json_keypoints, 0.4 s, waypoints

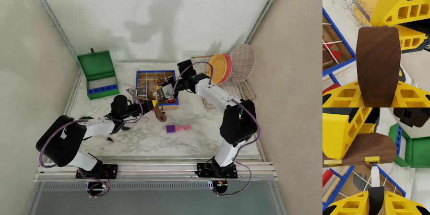R 363 -10 206, 11 83 -55, 62 37 69, 13. L 312 23 179, 48 -86 -15, -57 -43 70, 21. Camera -116 -2 854, 51 -2 -86, -1 -100 2
{"right": {"points": [349.8, -109.3, 271.9, 352.5, -15.9, 194.8, 373.1, -3.5, 217.6]}, "left": {"points": [253.9, 127.1, 195.9, 300.0, 14.5, 192.9, 323.2, 32.2, 164.1]}}

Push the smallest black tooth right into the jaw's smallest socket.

{"right": {"points": [341.8, -97.5, 270.0, 344.8, -1.5, 197.4, 357.1, 6.4, 211.1]}, "left": {"points": [252.9, 126.9, 195.5, 305.6, 19.1, 185.5, 316.9, 27.7, 171.5]}}
